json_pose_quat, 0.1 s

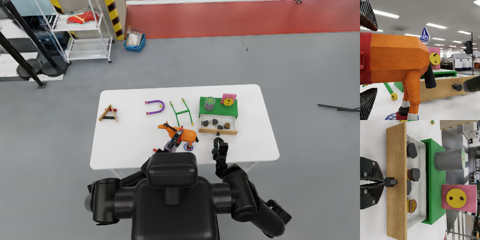R 425 -278 42, 90 -11 -43, -12 -99 0, 0. L 448 -60 117, 79 -61 0, 0 0 -100, 92. Camera -96 -15 1280, 47 -2 -88, -3 -100 0
{"right": {"position": [0.425, -0.278, 0.042], "rotation": [0.032, 0.845, -0.048, 0.532], "gripper": 0.000}, "left": {"position": [0.448, -0.060, 0.117], "rotation": [0.312, -0.311, 0.636, -0.634], "gripper": 0.092}}

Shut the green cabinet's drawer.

{"right": {"position": [0.458, -0.282, 0.042], "rotation": [0.032, 0.842, -0.049, 0.537]}, "left": {"position": [0.447, -0.061, 0.117], "gripper": 0.095}}
